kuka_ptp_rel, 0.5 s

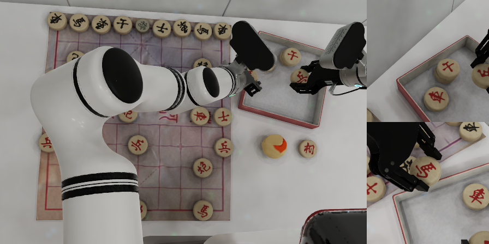R joints 44 81 -131 -75 -104 -56 158, 401 -171 70, 20 30 -93, 82 -57 0, 45. L joints -81 -91 5 -76 -1 7 70, 400 -40 79, 32 -48 -82, -83 -56 1, 45. Camera 153 209 870, 17 -11 -98, -1 -99 11

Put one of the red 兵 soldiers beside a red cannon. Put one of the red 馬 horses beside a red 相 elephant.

R: PTP_REL {A1 1.12, A2 1.80, A3 -2.46, A4 -7.86, A5 -6.60, A6 -0.85, A7 11.05}
R: GRIP(38.7)
L: PTP_REL {A1 9.72, A2 8.88, A3 -2.38, A4 -14.22, A5 7.18, A6 5.76, A7 3.66}
L: GRIP(38.6)
